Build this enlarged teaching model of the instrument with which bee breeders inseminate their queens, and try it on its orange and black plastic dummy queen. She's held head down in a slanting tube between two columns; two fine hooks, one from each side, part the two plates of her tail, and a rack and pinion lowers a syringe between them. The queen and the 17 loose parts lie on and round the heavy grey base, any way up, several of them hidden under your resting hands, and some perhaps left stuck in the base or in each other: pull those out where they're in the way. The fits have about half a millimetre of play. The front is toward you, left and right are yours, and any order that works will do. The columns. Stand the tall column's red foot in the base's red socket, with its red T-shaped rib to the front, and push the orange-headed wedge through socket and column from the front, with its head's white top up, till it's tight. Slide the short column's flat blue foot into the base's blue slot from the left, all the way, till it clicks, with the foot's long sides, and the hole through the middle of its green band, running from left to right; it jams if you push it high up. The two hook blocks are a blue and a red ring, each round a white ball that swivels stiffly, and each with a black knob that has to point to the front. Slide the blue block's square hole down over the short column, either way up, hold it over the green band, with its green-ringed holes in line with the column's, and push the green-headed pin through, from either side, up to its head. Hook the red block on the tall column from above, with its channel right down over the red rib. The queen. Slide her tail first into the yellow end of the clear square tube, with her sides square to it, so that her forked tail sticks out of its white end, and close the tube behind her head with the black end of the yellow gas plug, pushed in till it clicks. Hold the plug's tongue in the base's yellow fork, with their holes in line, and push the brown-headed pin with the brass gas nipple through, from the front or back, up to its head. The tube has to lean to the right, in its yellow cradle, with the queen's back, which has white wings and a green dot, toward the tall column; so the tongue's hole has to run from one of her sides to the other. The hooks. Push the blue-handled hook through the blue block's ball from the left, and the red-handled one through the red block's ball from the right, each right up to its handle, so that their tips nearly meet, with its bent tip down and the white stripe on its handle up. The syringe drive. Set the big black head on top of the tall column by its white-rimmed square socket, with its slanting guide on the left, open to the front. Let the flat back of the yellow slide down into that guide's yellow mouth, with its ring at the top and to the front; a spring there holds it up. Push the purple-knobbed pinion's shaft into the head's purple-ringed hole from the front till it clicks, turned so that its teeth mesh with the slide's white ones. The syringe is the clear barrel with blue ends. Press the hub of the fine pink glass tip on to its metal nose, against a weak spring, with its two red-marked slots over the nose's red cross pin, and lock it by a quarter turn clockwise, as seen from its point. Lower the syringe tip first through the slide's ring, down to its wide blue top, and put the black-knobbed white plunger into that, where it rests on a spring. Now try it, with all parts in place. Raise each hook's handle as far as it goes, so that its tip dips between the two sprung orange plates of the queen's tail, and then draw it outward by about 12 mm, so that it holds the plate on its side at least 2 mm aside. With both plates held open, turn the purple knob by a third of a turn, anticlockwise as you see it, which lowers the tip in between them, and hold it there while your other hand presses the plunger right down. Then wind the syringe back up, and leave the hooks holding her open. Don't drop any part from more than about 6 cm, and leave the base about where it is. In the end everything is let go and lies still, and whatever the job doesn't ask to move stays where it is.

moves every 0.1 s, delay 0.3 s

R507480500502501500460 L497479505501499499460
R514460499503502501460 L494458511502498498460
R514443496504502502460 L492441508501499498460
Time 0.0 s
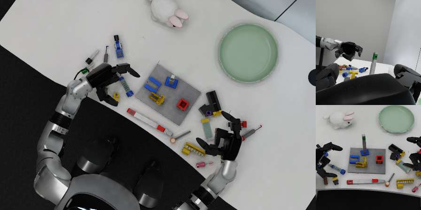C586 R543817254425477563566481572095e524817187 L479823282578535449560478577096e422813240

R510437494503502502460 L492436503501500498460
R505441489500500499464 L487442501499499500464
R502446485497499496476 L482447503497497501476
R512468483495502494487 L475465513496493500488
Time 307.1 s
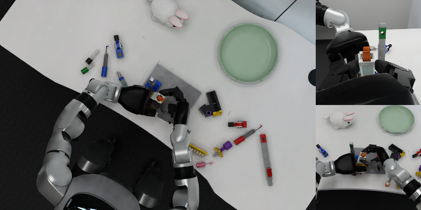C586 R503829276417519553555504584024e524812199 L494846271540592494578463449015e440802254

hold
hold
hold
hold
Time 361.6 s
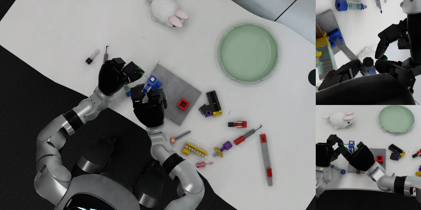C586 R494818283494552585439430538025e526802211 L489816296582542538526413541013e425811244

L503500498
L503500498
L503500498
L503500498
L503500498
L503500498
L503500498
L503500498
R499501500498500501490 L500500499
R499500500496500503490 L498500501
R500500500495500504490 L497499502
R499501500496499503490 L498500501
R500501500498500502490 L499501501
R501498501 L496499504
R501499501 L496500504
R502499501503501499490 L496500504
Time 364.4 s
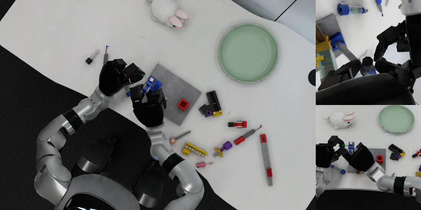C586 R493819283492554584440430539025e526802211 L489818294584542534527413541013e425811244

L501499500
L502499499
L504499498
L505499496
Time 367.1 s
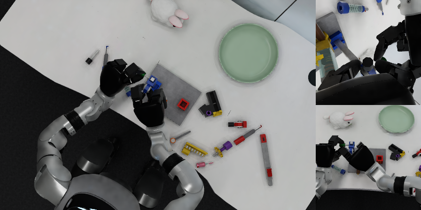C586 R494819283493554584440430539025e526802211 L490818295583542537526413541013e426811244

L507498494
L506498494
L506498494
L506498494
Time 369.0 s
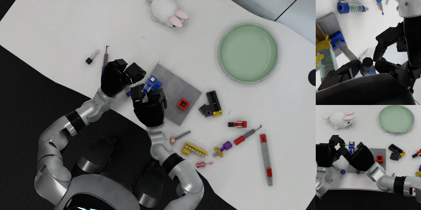C586 R494819283493554584440430540025e526802211 L490818295581543539527413541013e426811244

L499501498
L499502498
L499502498
L499502498
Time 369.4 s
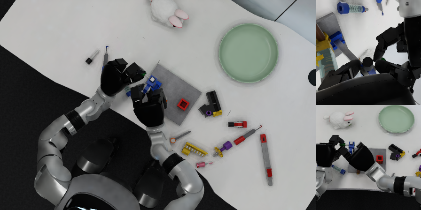C586 R493819283493554584440430539025e526802211 L490818295582543537528413540013e426811244

L499502498
L499502498
L499501498
L499502498
L500502498
L500501498
L499501499
L501501498
L502502497
L503501496
L504501496
L503501497
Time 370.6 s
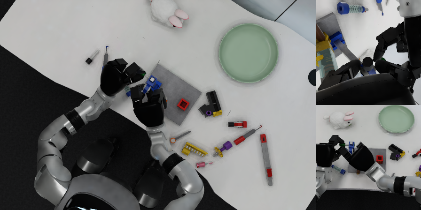C586 R493819283493554584440430539025e526802211 L490818295582543537527413540013e426811244

L503500497
L502500497
L502500497
L502500497
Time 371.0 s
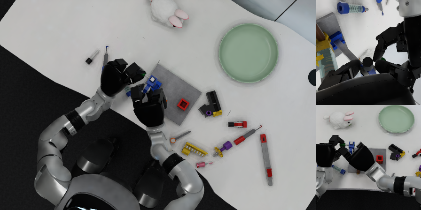C586 R493819283493554584440430540025e526802211 L490818295582543537527413541013e426811244

L503500497
L503500497
L502500497
L502500497
L502500497
L502500497
L503500497
L503500497
R500499499501500499490 L502499498
R500498499503500497490 L503498498
R500498499503499497490 L503498498
R500499500502499498490 L502498498
L501499499
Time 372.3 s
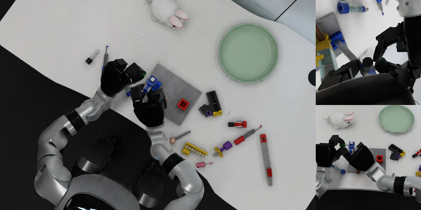C586 R494819283493554584440430539025e526802211 L491818295582543537527413541013e426811244

hold
R501498500
hold
hold
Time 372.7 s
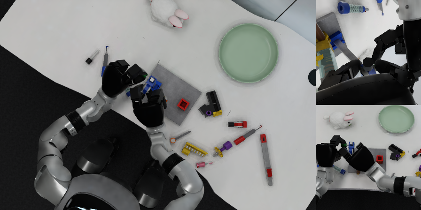C586 R493820283493553585439431538025e526802211 L492818294583543536528413541013e426811244

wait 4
L502500499
L504500497
L505500496
L506499495
L507500494
L505499495
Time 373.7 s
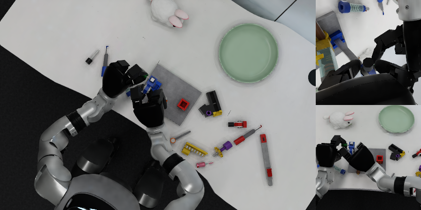C586 R494819283494553585438431538025e526802211 L492818294582543537527413541013e427812244

L504499496
L504499497
L504499497
L504499497
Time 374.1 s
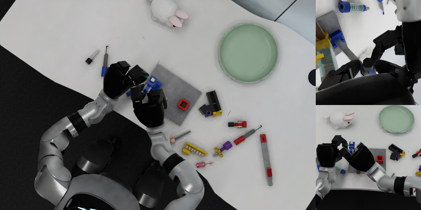C586 R494819283494553585438431538025e526802211 L493818293582543538527413541013e427812243

L504499497
L503499497
L503499497
L503499497
L503499497
L503499497
L503499497
L503499497
R500500500501500500518 L501499498
R500500500501500500518 L499499500
R500500500500500500515
R501502500499501500510
R501503500498501500508
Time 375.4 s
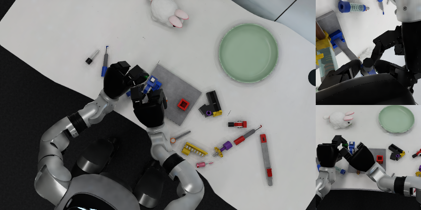C586 R493819283493551586438430537028e526802211 L493817293582543538527413541013e427812243

R501503500499501500507
R500503500499500500506
R501502500499500500506
R500502499499500500506
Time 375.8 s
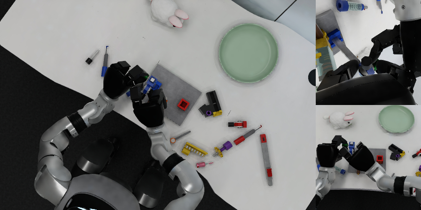C586 R493819283494551586438431537032e526802211 L493817293582543537528413540013e427812243

R500502499499500500506
R500501499500500500505
R500501499500500500505
R500501499500500500505
R500501500500500500505
R500501500500500500505
R500500500500500500505
R500496493500500500505
R501493487500500500505
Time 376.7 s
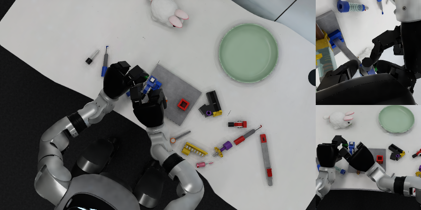C586 R493819283494552585438431537033e527802210 L493817293582543537528413540013e427812243

R500489483500500500505
R498488482500499500505
R498487481501499500505
R498487481501499500505
R497491488501499500505
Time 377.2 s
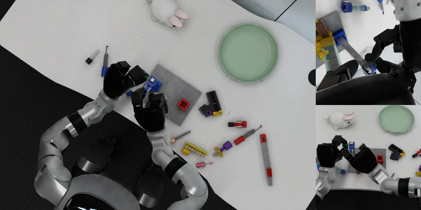C586 R495817278494553585438431538033e530801208 L493817293582543537528413540013e427812243

R497495494501499500505
R498498499501500500505
R499499500500500500505
R500499500500500500505
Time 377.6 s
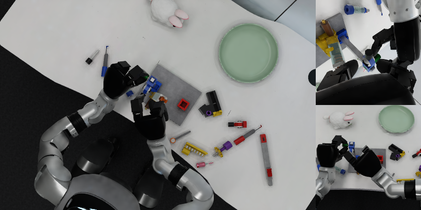C586 R494814273494552585438431538033e533800206 L493817293582543537528413541013e427812243

R500499500500500500505 L502500498500500499490
R500499500500500500505 L503500497
R500499500501500500505 L504499497500500498490
R500499500501500500505 L505499496
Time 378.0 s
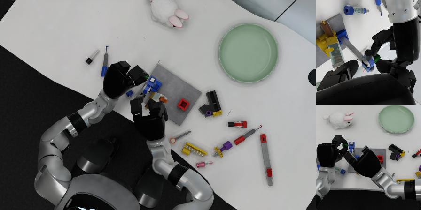C586 R494814273494552585438431538033e533800206 L493817293582543537528413541013e427812243

R500499500500500500505 L504499496
R500499500500500500505 L504499496
R500499500500500500505 L504499496
R500499500500500500505 L504499497
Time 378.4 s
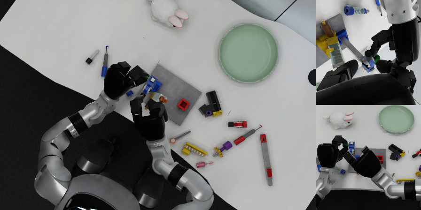C586 R494814273494552585438431538033e533800205 L493817293582542538526413541013e427812243

R500499500500500500505 L503499497
R500499500500500500505 L503499497
R501500501500500500505 L503499497
R501500501500500500505 L503499497
R500500501500500500505 L503499497
R500500500500500500505 L503499497
R500500500500500500505 L503499497
R500500500500500500505 L503499497
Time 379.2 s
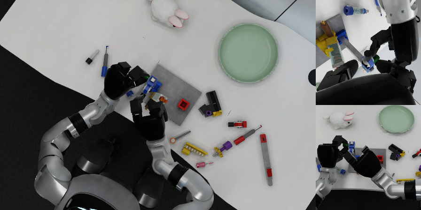C586 R494813273494552585438431538033e533800205 L493817293582542538526412541013e428813243

R500500500500500500505 L503499497
R500500500500500500505 L504499496
R500501500500500500505 L505499496
R500501500500500500505 L506499496
R500501500500500500505 L507499495
R500501500500500500505 L506499495
R500501500500500500505 L505498496
R500501500500500500505 L505498496
R499501499500500500505 L504499497
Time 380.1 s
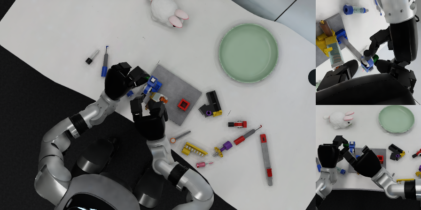C586 R494813273494552585438431537033e533800206 L494817292582542539525412541013e428813243

R499501499500500500505 L504499498
R500500499500500500505 L503499498
R500500500500500500505 L503499498
R500500500500500500505 L503499498
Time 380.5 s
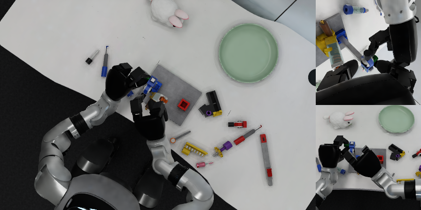C586 R494813273494552585438431537033e533800206 L494817292583542538526412541013e428813243

R500500500500500500505 L503499498
R500500500500500500505 L503499498
R500500500500500500505 L503499498
R500500500500500500505 L503499498
R500500500500500500505 L503499498
R500500500500500500505 L503499498
R500499500500500500505 L503499498
R500499500500500500505 L502499499500501500524
R500500500500500500505 L501499499500501499524
R500499500500500500505 L501499499500501499517
R500499500500500500505 L499499501500499499512
R500500500500500500505 L500499501500499499509
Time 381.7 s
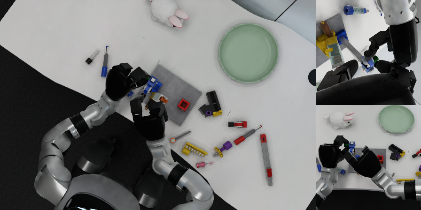C586 R494814273494552585438431538033e533800206 L495818291583542537526413541020e428813243

R500499500500500500505 L500498501500499499507
R500499500500500500505 L500498502500500500506
R500499500500500500505 L500498501500500500506
R501500501500500500505 L500498501500500499505
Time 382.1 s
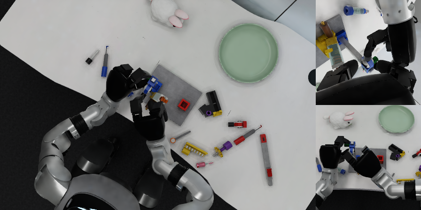C586 R494814273494552585438431538033e533800205 L495818291583542536526413541026e428813243

R501500501500500500505 L500498501500500499505
R500500500500500500505 L500498502500500499505
R500500500500500500505 L500498501501500500505
R500500500500500500505 L500498501501499500505
R500500500500500500505 L500498501501499500505
R500500500500500500505 L500498502501499500505
R500500500500500500505 L500498501501500500505
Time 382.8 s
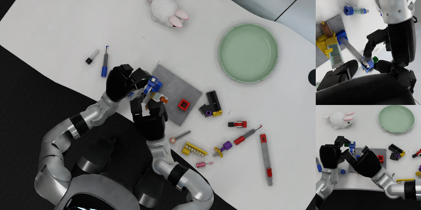C586 R494813273494552585438431538033e533800205 L495818291583542536526413541027e428813243

R500500500500500500505 L500498501501500500505
R512481504499505501487 L494496498500500499505
R524462509498510503487 L488493495500500499505
R548469512494520507492 L484490493500500499505
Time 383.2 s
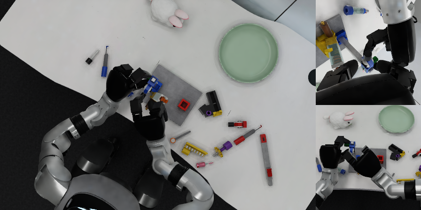C586 R494813273494552585438431538033e533799206 L495818291583542536526413541027e427813242

R565488513491527511495 L479492498500497501505
R578505509489532513500 L473496507500497501500
R582511504489533513500 L467499517500496500500
R583515495488533515500 L458503526498496501500
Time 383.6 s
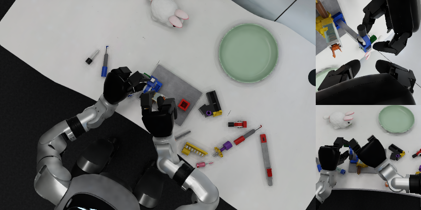C586 R508804277508557582450431552026e537794205 L492815287585542533528413540029e424812241

R582517489489532516500 L450504531498495501500
R579519480490532518500 L461503524498495500500
R577520474490532518500 L476504516498494499500
R574521465491531520500 L486504510498494500500
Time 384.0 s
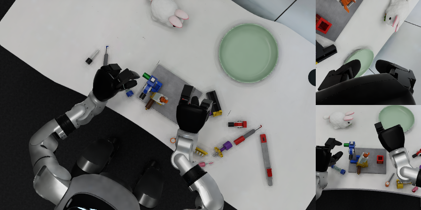C586 R536809276527570566487434574026e540793201 L482814292585541532528412538029e418810242

R571522460492531521500 L487505510498494501500
R565523453494531522500 L487505509498494502500
R560523449495531523500 L487505509498494502500
R554524442496531525500 L490504508499495501500
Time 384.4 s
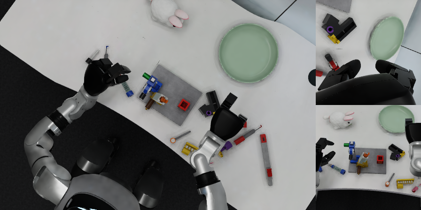C586 R563816265531583546530446578026e542793195 L479813293586540532527411538029e416808242

R550524438498531526500 L495501505
R542523434500531527500 L497501503
R536523433502531528500
R528523433505531528500
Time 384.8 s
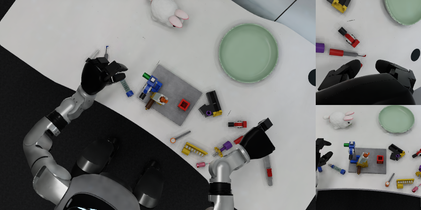C586 R582825245521593530571464561026e544792188 L476814295584541535526412541029e415808242

R523525433508531528500
R514534451507522520500
R508543471505513512500
R504530486502506505500
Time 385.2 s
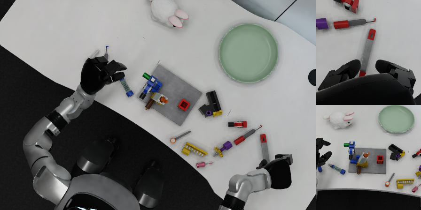C586 R593833222500596530596491528026e545793182 L476814296584541536526412541029e415808242

R504513489500503501500
R503502492
R502502494
R502501495
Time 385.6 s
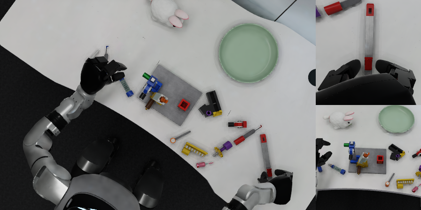C586 R594843216493593535599501517026e543795182 L476814296584541536526412541029e415808242

R502501494
R501501496
R500502497
R500501498
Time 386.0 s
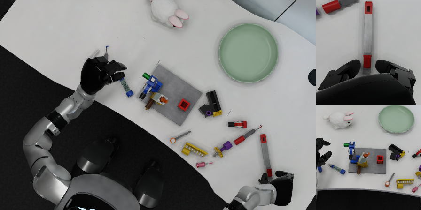C586 R595843216494593535599500516026e543795182 L476814296584541536526412541029e415808242

hold
hold
hold
hold
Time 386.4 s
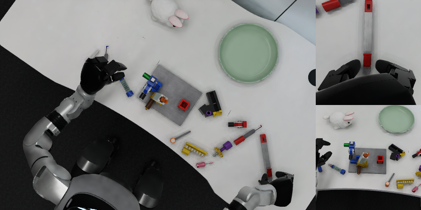C586 R595844215494594534599500516026e543796181 L476814296584541536526412541029e415808242

R498501499500502500500
R495502499500503500500
R495505502500503500500
R498507505
R500509504
R501508504
R501506504
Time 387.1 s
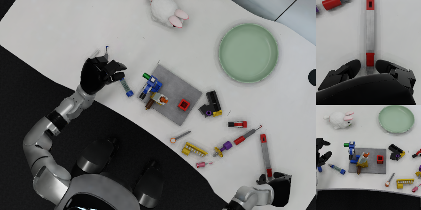C586 R593846215494594534599501514026e543796181 L476814296584541536526412541029e415808242

R501505504
R501506504
R501506505
R501504503
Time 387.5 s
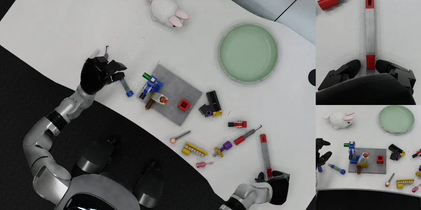C586 R593849216494594535599501513026e542798184 L476814296584541536526412541029e415808242

R501501502
R499501502
R499501502
R499500503
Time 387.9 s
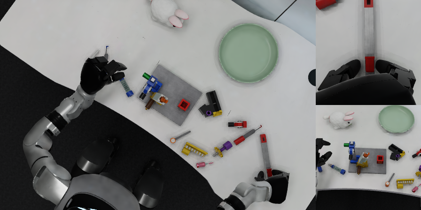C586 R593850216495594535599501513026e542798186 L476814296584541536526412541029e415808242

R499501502
R499501502
R499500502
R499501502
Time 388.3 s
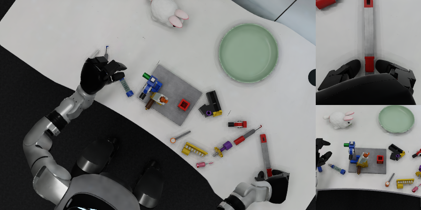C586 R593850216495594534599500513026e542798186 L476814296584541536526412541029e415808242

R499501502
hold
hold
hold
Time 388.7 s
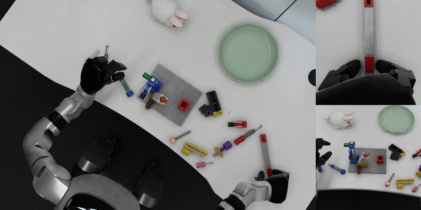C586 R593850216495594534599500513026e542798186 L476814296584541536526412541029e415808242

R499500501501500501476
R499500501501500501476
R500500500500500500485
R500500499500500500488
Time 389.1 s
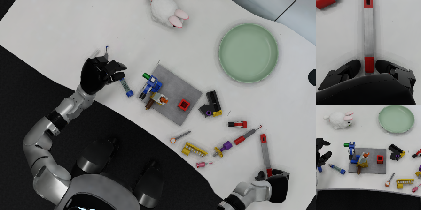C586 R593850217495594534599500514017e542798186 L476814296584541536526412541029e415808242

R500499499500500500488
R500500499500500500488
hold
R501500498
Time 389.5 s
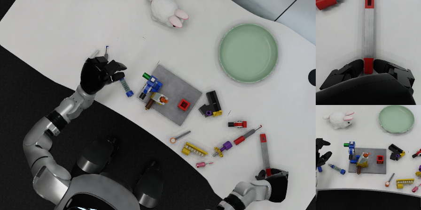C586 R593850217495594534599500514015e542799186 L476814296584541536526412541029e415808242

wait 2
R501491499
R501483499
R500471516499490495490
R500463534499480489490
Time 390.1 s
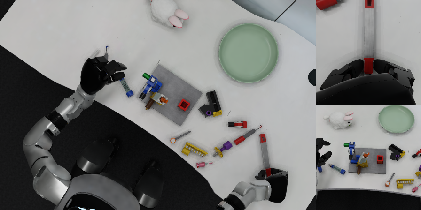C586 R593850217495594534599501514015e542798185 L476814296584541536526412541029e415808242

R498457545496472483490
R495454549495468479490
R490452549494466477490
R487452548493466475490
